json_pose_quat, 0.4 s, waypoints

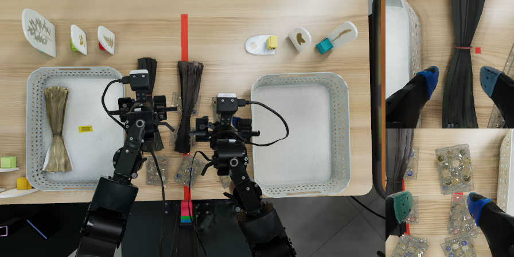R 322 -96 98, 40 -1 -91, -4 -100 -1, 60. L 374 105 60, 33 11 -94, 5 -99 -9, 47. Camera 302 -13 855, 0 -1 -100, -3 -100 1
{"right": {"position": [0.322, -0.096, 0.098], "rotation": [0.000, -0.978, 0.019, -0.206], "gripper": 0.060}, "left": {"position": [0.374, 0.105, 0.060], "rotation": [0.050, -0.984, -0.017, -0.169], "gripper": 0.047}}

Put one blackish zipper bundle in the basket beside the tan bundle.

{"right": {"rotation": [0.000, -0.978, 0.018, -0.206]}, "left": {"position": [0.378, 0.102, 0.019], "rotation": [0.032, -0.982, -0.029, -0.183]}}
